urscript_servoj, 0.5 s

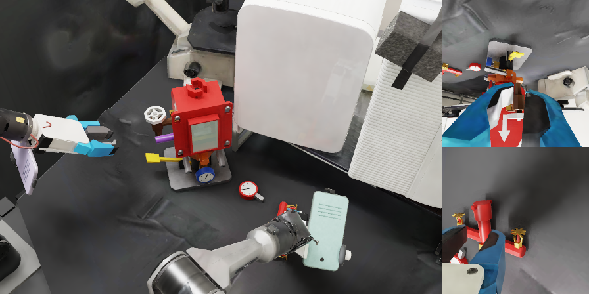R joints -10 91 -55 23 35 176, 405 -278 52, 46 11 -88, -82 -33 -47, 34. L joints -5 59 -59 -16 58 -20, 315 141 194, 65 -31 -69, 44 90 1, 18. Camera -191 -482 1119, 53 34 -78, 54 -84 0
servoj([-0.1807, 1.5913, -0.9653, 0.3985, 0.6088, 3.0746]) # right
rq_move(190) # right
servoj([-0.0933, 1.0342, -1.0345, -0.2809, 1.0070, -0.3429]) # left
rq_move(221) # left

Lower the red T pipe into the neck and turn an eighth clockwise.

servoj([-0.1554, 1.6686, -0.9577, 0.4383, 0.5232, 3.0444]) # right
rq_move(191) # right
rq_move(222) # left
